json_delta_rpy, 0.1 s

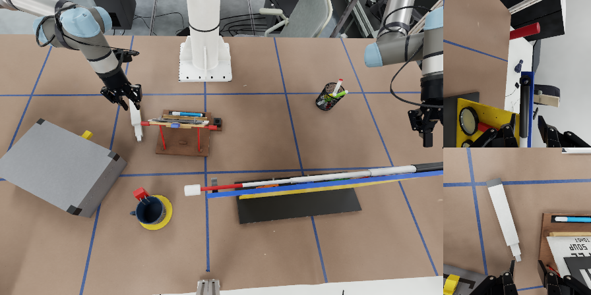R 371 -280 143, 18 12 -98, 4 99 13, 45. L 655 592 351, 86 4 -52, 52 4 86, 45. Camera 849 3 804, -41 7 -91, 6 100 5

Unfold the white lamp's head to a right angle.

{"right": {"position": {"x": -5.4, "y": -3.2, "z": -6.2}, "rotation": {"roll": -0.8, "pitch": 1.3, "yaw": 1.7}, "grip": 0.52}}
